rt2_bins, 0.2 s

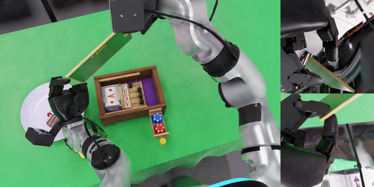R 392 -20 363, 7 37 -92, 89 40 23, 4, tips 17 77 127, 16 89 123, -32 41 64. L 353 127 246, -5 -57 82, -91 -32 -27, 33, tips 4 -63 123, 4 -105 131, -39 -44 57. Camera 72 59 771, 38 -13 -92, -34 -94 0

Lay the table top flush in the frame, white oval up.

0 128 128 128 128 128 128 255 128 128 128 128 128 128 128 128 128 118 140 128 129 127 131 148 128 128 128 128 128 128 128 128 128
